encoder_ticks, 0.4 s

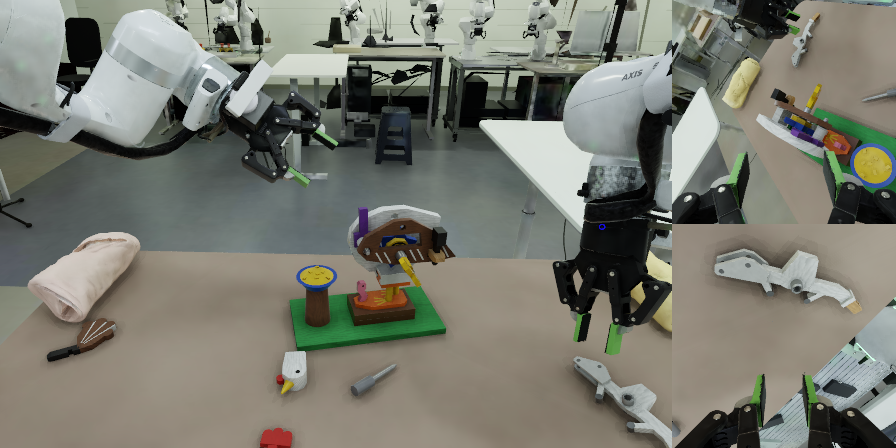R joints -5 -11 12 -130 10 99 59, 379 -321 132, -34 8 -94, -76 -61 23, 37. L joints -28 15 18 -93 -64 99 153, 582 56 294, -16 -83 -53, -59 51 -63, 70. Camera -112 2 541, 89 4 -45, 4 -100 0
1992,1925,2183,568,2161,3169,2714,37,1728,2215,2249,993,1323,3180,3786,70

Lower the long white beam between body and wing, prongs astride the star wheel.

2018,1933,2186,523,2008,3155,2452,36,1728,2215,2249,993,1323,3180,3786,70
